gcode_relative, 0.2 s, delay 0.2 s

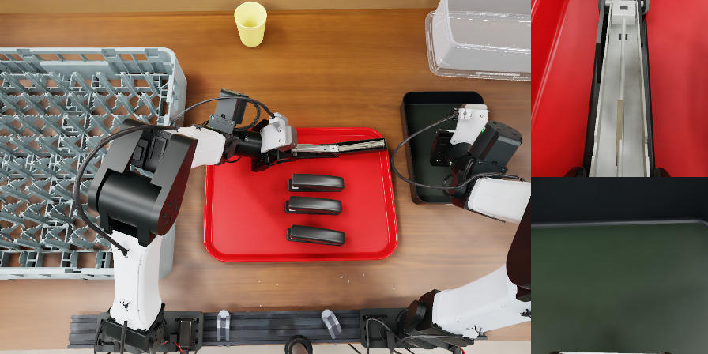R 396 -383 43, 76 -16 -63, -13 -99 10, 39. L 371 -34 16, 2 -87 -49, -100 -2 0, 29. Camera 64 30 785, 31 0 -95, -2 -100 0

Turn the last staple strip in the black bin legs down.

T1 G91 G1 X1.0 Y0.3 Z-4.6 A0.6 B-3.3 C-1.7 S34.3
T2 G91 G1 X-0.3 Y-0.1 Z0.0 A0.0 B0.0 C0.0 S0.0
